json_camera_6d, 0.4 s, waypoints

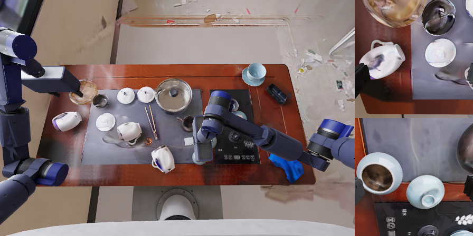R 83 104 686, -1 29 96, -5 -96 29, 82. L -415 -90 646, 0 31 95, 100 -1 0, 82. Base. Head 0 72. Camera 780, 0 -32 -95
{"right": {"position": [0.083, 0.104, 0.686], "rotation": [-0.998, 0.049, -0.027, -0.055, -0.955, 0.291], "gripper": 0.082}, "left": {"position": [-0.415, -0.090, 0.646], "rotation": [-0.008, -0.949, 0.314, 1.000, -0.007, 0.004], "gripper": 0.082}, "base": [0.000, 0.000, 0.000], "head": [0.000, 1.255]}

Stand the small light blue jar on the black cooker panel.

{"right": {"position": [0.100, 0.154, 0.680], "rotation": [-0.964, 0.248, -0.093, -0.265, -0.916, 0.301], "gripper": 0.082}, "left": {"position": [-0.415, -0.090, 0.646], "rotation": [-0.008, -0.950, 0.313, 1.000, -0.007, 0.004], "gripper": 0.082}, "base": [0.000, 0.000, 0.000], "head": [0.000, 1.255]}
